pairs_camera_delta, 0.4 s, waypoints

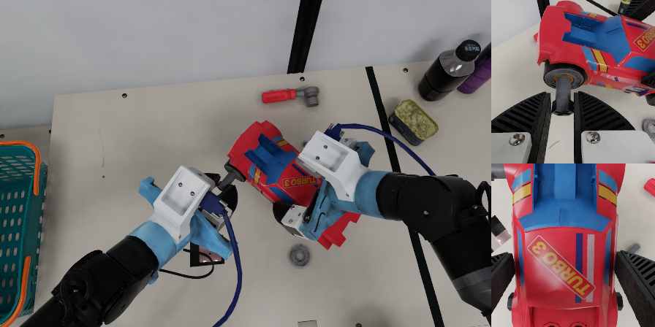R 90 33 573, -47 -3 88, 59 -75 29, 95. L -40 40 561, 48 -40 78, 80 56 -21, 20. Camera 723, -1 -33 -94

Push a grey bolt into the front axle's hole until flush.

R: rotation rx=+0.0 ry=+0.0 rz=-0.1 grip=-41 | L: position x=+6 y=-7 z=+2 rotation rx=+0.4 ry=+0.3 rz=-0.1 grip=+13
